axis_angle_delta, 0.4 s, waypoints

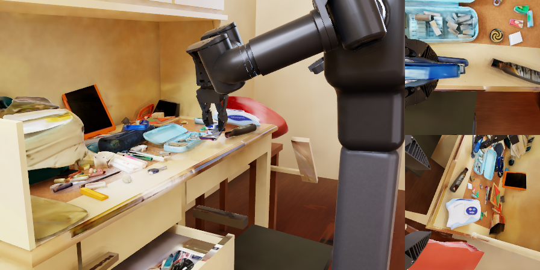R 264 -440 402, 76 31 -57, 38 -92 0, 94. L 454 -40 247, 0 -26 -97, -100 -1 1, 28. Camera -146 1137 528, 47 -85 -23, -88 -48 0

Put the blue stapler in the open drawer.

left position: -2.8 14.9 -0.7; rotation: 0.64 -0.76 0.12 0.9; gripper: 0.0
